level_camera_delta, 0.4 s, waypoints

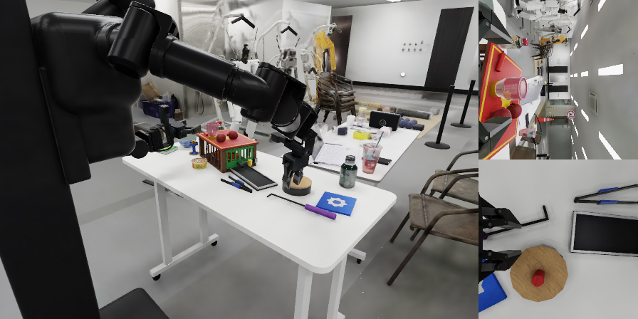R 196 472 983, -5 98 17, 83 -6 56, 38. L -206 335 1332, 71 -12 69, 70 3 -71, 107. Camera 542, 0 36 93, 100 0 0

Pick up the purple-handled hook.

R555507417474468485501
